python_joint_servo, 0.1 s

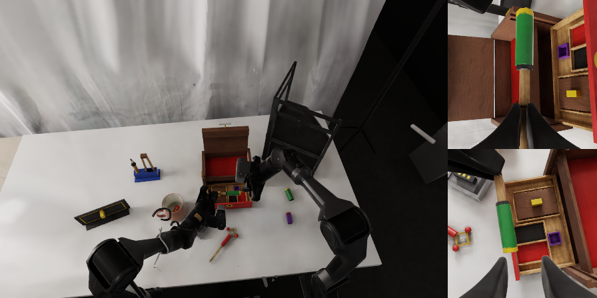R joints 23 96 -76 28 62 -71, 320 -79 175, 8 46 -89, 99 -17 0, 30. L joints -51 90 -31 -28 -35 94, 304 35 144, 78 -47 -42, -45 5 -89, 8. Camera -121 25 1057, 56 -4 -82, -9 -100 -1
right.servo_j([0.407, 1.677, -1.334, 0.494, 1.079, -1.240])
right.gripper.move(0.030)
left.servo_j([-0.886, 1.567, -0.536, -0.486, -0.604, 1.648])
left.gripper.move(0.008)

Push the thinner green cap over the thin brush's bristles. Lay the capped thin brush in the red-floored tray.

right.servo_j([0.354, 1.694, -1.350, 0.418, 1.113, -1.055])
right.gripper.move(0.031)
left.servo_j([-0.888, 1.563, -0.553, -0.513, -0.585, 1.663])
left.gripper.move(0.000)
